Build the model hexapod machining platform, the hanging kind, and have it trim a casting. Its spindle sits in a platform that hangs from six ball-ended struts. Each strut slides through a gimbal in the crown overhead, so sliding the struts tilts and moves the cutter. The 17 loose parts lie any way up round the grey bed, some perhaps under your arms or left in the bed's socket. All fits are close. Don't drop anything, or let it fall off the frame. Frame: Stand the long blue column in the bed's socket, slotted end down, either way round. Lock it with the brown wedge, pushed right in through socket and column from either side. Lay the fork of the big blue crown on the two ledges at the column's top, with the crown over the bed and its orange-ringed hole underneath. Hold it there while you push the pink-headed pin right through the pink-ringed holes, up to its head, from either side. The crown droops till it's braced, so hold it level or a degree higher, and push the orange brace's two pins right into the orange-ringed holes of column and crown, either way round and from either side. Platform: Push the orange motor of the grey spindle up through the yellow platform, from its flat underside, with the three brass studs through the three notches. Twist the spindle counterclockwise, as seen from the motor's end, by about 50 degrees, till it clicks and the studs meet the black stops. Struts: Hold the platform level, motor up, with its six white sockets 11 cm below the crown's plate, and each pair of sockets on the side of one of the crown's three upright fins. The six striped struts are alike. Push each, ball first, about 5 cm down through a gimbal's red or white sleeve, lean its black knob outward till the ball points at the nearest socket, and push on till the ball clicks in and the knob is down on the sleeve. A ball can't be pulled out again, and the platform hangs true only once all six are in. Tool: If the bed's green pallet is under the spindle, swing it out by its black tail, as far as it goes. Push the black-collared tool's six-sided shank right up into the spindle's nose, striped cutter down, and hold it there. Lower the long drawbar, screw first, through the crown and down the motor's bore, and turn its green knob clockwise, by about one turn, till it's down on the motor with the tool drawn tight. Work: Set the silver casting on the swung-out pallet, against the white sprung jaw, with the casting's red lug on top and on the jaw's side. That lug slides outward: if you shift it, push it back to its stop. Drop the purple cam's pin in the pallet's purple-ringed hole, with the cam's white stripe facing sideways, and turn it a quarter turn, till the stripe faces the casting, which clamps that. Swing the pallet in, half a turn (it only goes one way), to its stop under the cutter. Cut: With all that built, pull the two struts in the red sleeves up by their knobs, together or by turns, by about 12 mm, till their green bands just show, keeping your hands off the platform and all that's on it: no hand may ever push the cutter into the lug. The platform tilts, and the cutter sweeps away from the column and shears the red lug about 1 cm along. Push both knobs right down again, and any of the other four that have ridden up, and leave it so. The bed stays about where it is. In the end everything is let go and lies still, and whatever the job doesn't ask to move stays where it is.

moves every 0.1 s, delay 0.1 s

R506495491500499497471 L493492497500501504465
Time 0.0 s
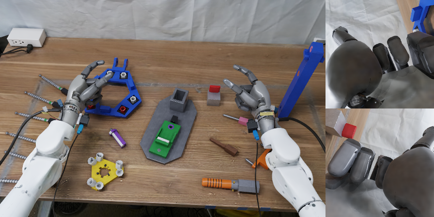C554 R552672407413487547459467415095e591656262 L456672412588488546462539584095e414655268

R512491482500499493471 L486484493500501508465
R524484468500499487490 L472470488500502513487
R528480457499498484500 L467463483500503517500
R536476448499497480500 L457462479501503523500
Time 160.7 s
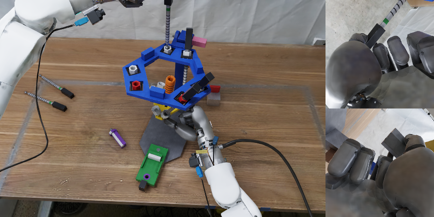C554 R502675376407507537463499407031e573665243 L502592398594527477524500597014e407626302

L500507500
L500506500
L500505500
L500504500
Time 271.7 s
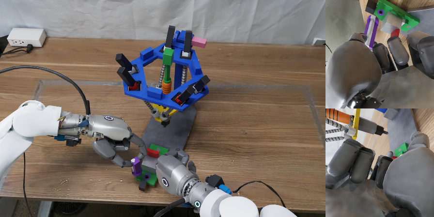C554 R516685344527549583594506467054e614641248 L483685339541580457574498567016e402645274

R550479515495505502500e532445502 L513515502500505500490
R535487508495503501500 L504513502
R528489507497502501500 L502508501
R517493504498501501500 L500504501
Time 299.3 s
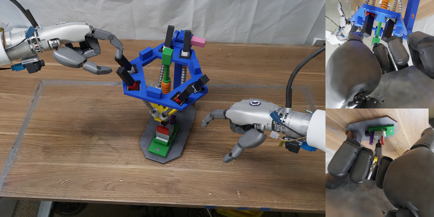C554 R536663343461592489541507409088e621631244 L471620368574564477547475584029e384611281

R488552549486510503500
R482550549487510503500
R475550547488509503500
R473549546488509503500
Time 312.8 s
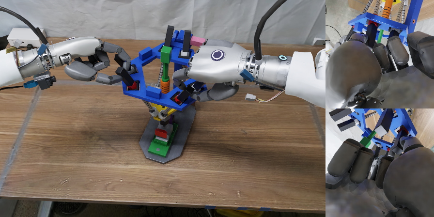C554 R514626352470590531576542451015e618626272 L476627366577561481541476588015e384618274

R500501501 L501502500
R500502501 L502503500
R500502500500500500522 L502503500500500500522
R500502500500500500522 L501503500500500500522
R500501500500500500517 L501503500500500500517
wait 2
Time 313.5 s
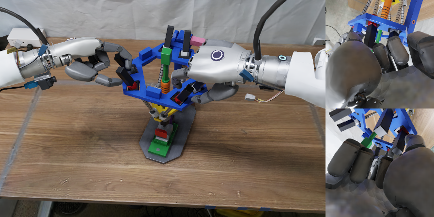C554 R514626353470590531576542451032e619626272 L476627366577561481541477588032e384618274

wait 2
R502490498 L494491501
R505479495 L487482503
R519466493 L471472502
R531461491 L459466500
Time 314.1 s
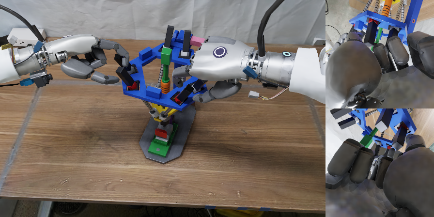C554 R517620350469590529576542451032e620623271 L472622366577560479541477588032e383616274

R541469492 L454472496e494488490
R544480494 L456480493e495494489
R537489496 L465487493
R528491497 L472490495
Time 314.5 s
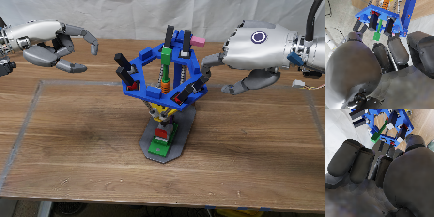C554 R530611347469590530576542451032e625617266 L457614364577560480541477588032e381612271

R518494497 L483494496
R512496498 L489496498e501507498
R507498499 L494498498e503512499
R504499500 L496496500
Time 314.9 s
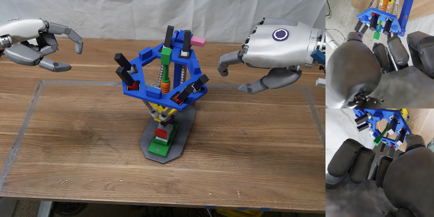C554 R536609345470590531576542451032e626616263 L451612362577561480541477588032e380612269

L498497501
hold
hold
hold
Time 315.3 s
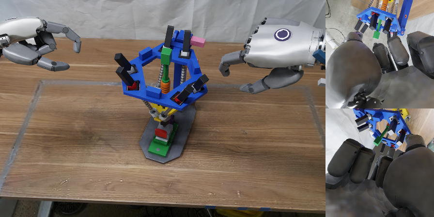C554 R537609345470590531576542451032e626616262 L450611362577561480541477588032e381613269

hold
hold
hold
hold
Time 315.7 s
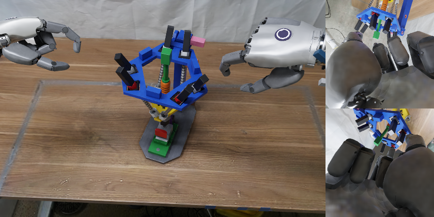C554 R537609345470590531576542451032e626616262 L450611362577561481541477588032e381613269

hold
hold
hold
hold
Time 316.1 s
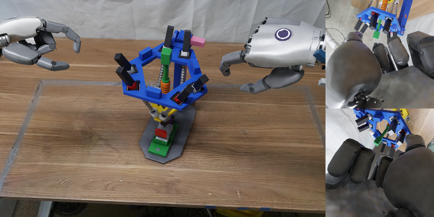C554 R537609345470590531576542451032e626616262 L450611362577561481541477588032e381613269

hold
hold
hold
hold
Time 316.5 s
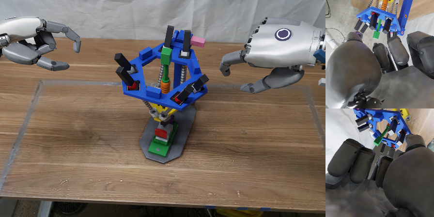C554 R537609345470590531576542451032e626616262 L450611362577561481541477588032e381613269

done
